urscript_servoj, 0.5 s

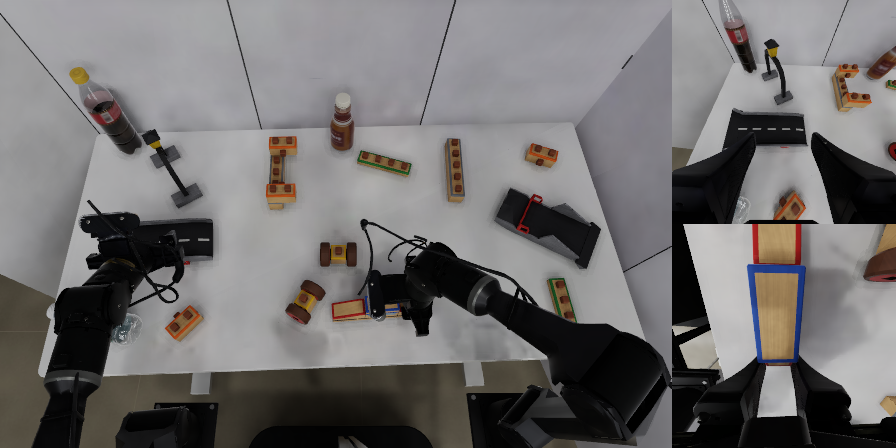R joints 40 89 -55 -3 59 -52, 206 -135 47, 0 0 -100, 100 5 0, 31. L joints 5 57 -44 2 33 -3, 300 330 182, 73 6 -69, 8 -100 -1, 68. Camera 2 13 852, 43 -1 -90, -2 -100 0
servoj([0.6974, 1.5604, -0.9515, -0.0500, 1.0290, -0.9007]) # right
rq_move(176) # right
servoj([0.0816, 0.9865, -0.7706, 0.0353, 0.5820, -0.0581]) # left
rq_move(82) # left

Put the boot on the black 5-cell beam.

servoj([0.6926, 1.5806, -0.9119, -0.0509, 0.9631, -0.9123]) # right
rq_move(206) # right
rq_move(81) # left
